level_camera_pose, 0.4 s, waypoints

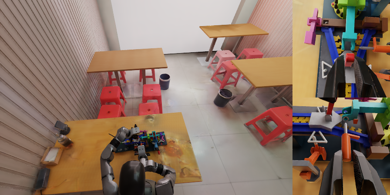R -70 998 366, -11 48 87, 99 -4 14, 11. L -100 963 438, 56 82 11, 19 0 -98, 10. Camera 1085, -2 74 67, 100 3 0
R483749341489548587599496514011 L475741359556582511519500402010

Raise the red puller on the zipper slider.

R483749341489548587599496514000 L476742360557582511519500402008
